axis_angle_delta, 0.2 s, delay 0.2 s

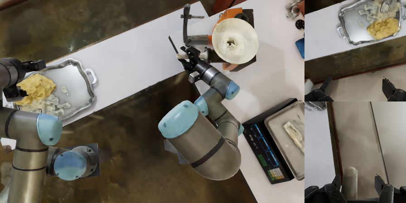R 448 -265 357, 77 51 -39, 47 -3 88, 64. L 373 343 610, 45 1 -89, -2 100 0, 87. Camera 62 -4 1407, 16 -8 -98, -13 -99 6

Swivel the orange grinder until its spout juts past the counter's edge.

right position: 2.5 0.8 0.5; rotation: 0.20 -0.10 -0.98 3.6; gripper: 6.4
left position: 0.0 0.0 0.0
